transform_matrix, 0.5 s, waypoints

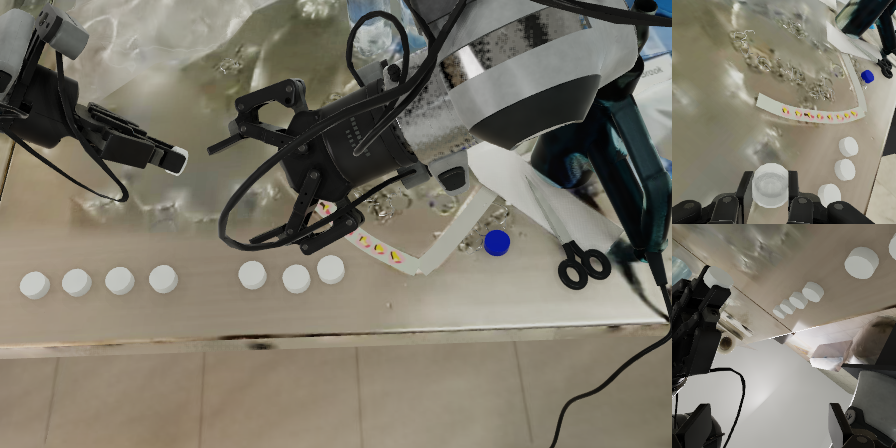R 301 146 174, -12 91 -39, -78 -33 -53, 87. L 406 240 97, -4 -71 -71, -73 -46 50, 29. Camera -17 8 700, 47 7 -88, -3 -99 -10
right matrix: 0.616 -0.779 -0.120 0.301 -0.241 -0.331 0.913 0.146 -0.750 -0.533 -0.391 0.174; gripper: 0.087
left matrix: 0.677 -0.734 -0.040 0.406 -0.539 -0.459 -0.706 0.240 0.500 0.500 -0.707 0.097; gripper: 0.029

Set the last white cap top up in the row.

right matrix: 0.693 -0.721 0.007 0.303 -0.036 -0.025 0.999 0.176 -0.720 -0.692 -0.043 0.168
left matrix: 0.694 -0.719 -0.032 0.345 -0.266 -0.215 -0.940 0.231 0.669 0.661 -0.341 0.142; gripper: 0.000
